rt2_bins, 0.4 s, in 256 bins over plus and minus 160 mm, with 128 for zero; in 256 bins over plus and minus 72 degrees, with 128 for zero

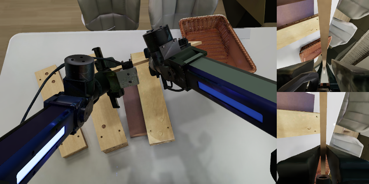R 508 -102 248, 63 4 -78, 77 12 63, 8. L 474 -3 267, 55 -62 -56, 76 10 64, 35. Camera 173 13 800, 38 -8 -92, -21 -98 0

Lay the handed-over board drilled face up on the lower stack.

0 128 128 128 128 128 128 255 135 120 121 128 128 128 151
